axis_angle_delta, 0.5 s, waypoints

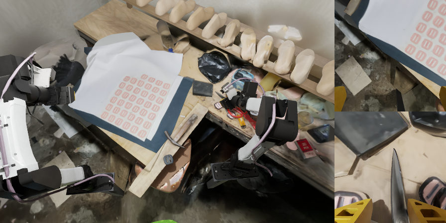R 378 -376 32, 65 25 -72, 53 -83 19, 35. L 275 379 307, 49 2 -87, 1 -100 -1, 94. Camera -134 -17 864, 48 -3 -87, -9 -100 -1

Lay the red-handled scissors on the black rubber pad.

right position: 1.9 -0.1 -0.9; rotation: -0.16 -0.25 0.95 2.8; gripper: 3.4
left position: 0.0 0.0 0.0
